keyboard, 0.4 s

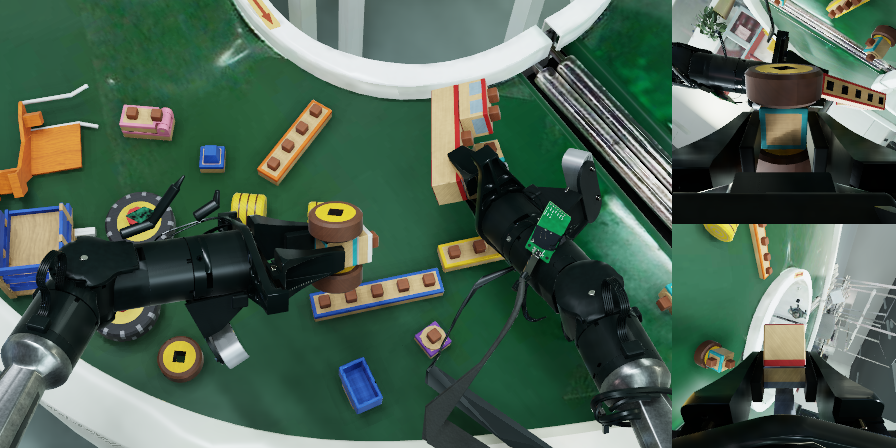R 136 840 467, -39 41 82, -33 -90 29, 31. L -4 783 351, 93 25 27, -37 55 75, 31. Camera 1019, 0 90 43, 100 0 0

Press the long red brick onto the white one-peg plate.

R> a36 r18 s26 k9 q13 j13 x31 L> r1 w6 i1 x31
